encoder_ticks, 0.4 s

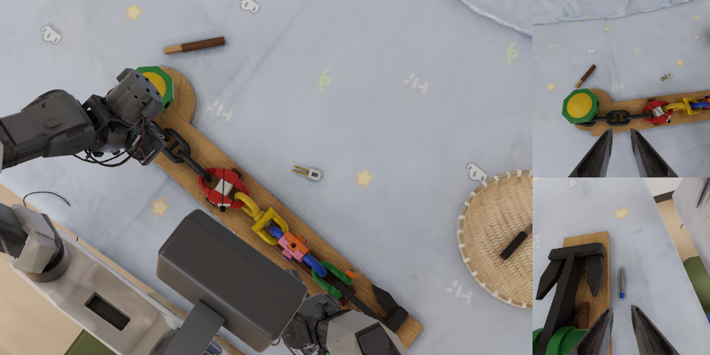R joints 59 108 -47 31 -30 163, 159 -171 63, 9 -27 -96, -98 15 -14, 22. L joints -18 72 -57 36 7 -3, 268 272 218, 34 -8 -94, -21 -98 0, 23. Camera 167 -38 1190, 15 11 -98, 58 -82 0
2718,3280,1516,2395,1708,3897,22,1840,2867,1399,2455,2129,2010,23

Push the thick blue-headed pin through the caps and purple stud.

2681,3312,1570,2293,1706,3855,22,1840,2867,1399,2455,2129,2010,22
